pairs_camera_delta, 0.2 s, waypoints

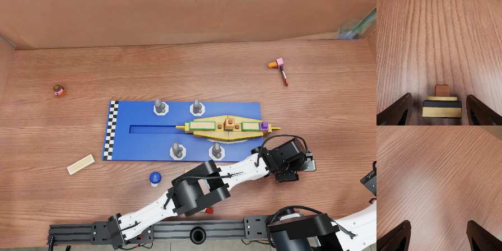R 550 159 704, 43 -8 90, 68 69 -26, 57. L 380 156 889, 69 27 67, -1 93 -36, 57. Camera 909, 0 -36 -93

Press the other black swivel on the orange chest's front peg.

R: grip=+1 | L: position x=-1 y=+2 z=+1 rotation rx=+0.0 ry=+0.1 rz=+0.6 grip=-3
